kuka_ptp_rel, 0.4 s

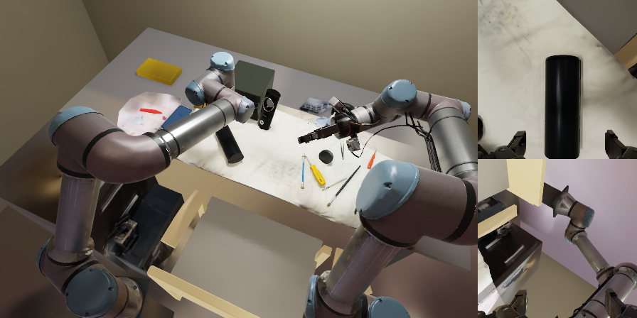R joints 75 -71 86 -37 -37 -103, 482 -155 325, -33 92 -23, -57 0 82, 87. L joints 58 -54 72 -108 -91 -59, 683 109 143, 1 -2 -100, -46 89 -2, 88. Camera -85 6 1045, 55 3 -83, 9 -100 2

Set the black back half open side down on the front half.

R: GRIP(87.6)
L: PTP_REL {A1 -0.01, A2 0.09, A3 -0.09, A4 -0.01, A5 0.00, A6 -0.01}
